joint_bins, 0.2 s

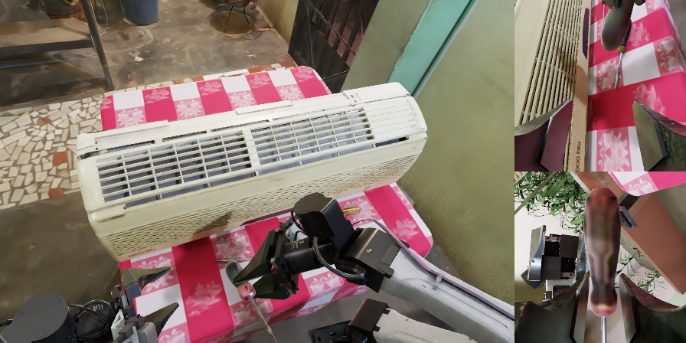R joints 36 54 36 -30 -36 92, 125 -63 191, 10 80 -59, -62 -41 -66, 32. L joints -46 32 17 2 29 43, 145 74 186, 25 -95 -20, -81 -9 -57, 65. Camera -20 15 777, 54 -22 -81, -23 -97 11

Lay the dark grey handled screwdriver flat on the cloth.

137 132 126 141 128 135 0 129 141 123 146 137 134 190
